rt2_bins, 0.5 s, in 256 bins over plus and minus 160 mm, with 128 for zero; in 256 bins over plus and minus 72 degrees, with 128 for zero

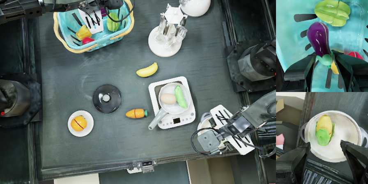R -234 -264 81, -29 1 -96, 91 32 -28, 57. L 258 127 89, 30 2 -96, -94 -19 -29, 27. Camera -132 11 712, 14 -2 -99, -14 -99 0

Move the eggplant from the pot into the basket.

0 128 128 129 128 128 128 22 128 128 129 128 128 128 168
